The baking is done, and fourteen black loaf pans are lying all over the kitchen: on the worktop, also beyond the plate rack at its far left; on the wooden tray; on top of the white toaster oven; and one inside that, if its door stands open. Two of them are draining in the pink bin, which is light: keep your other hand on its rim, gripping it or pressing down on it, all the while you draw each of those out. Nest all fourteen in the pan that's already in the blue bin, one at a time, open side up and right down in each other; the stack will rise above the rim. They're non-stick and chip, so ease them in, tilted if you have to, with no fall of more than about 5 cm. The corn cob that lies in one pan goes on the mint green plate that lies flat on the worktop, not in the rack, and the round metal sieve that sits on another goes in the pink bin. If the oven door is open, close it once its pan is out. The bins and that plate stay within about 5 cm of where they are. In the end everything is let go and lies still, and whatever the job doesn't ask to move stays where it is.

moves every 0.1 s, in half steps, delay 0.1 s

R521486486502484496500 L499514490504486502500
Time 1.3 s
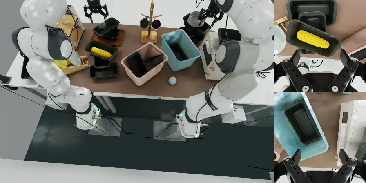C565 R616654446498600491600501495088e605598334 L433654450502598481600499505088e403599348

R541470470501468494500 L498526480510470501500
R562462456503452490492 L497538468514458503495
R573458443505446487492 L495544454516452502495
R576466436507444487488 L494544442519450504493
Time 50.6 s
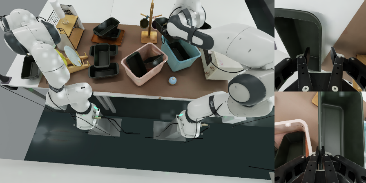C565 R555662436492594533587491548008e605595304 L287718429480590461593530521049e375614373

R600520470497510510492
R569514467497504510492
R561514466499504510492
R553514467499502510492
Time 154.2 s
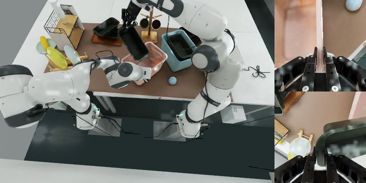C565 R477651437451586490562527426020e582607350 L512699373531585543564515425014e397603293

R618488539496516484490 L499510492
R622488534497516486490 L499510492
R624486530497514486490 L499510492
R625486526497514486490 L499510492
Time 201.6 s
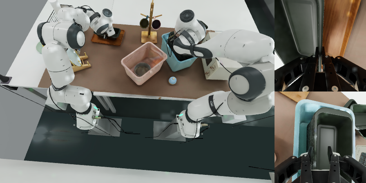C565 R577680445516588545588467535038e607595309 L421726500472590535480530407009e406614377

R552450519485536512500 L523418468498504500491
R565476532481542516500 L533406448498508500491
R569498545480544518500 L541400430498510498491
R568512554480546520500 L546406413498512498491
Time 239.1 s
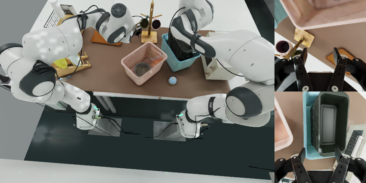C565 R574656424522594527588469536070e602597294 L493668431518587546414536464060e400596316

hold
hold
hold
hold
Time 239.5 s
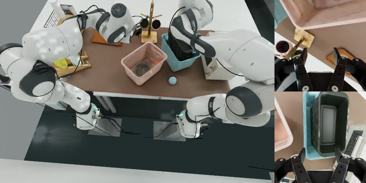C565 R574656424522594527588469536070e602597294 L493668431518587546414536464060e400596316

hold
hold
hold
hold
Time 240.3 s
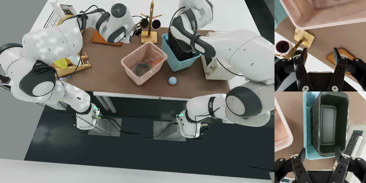C565 R574656424522594527588469536070e602597294 L493668431518587546414536464060e400596316

done
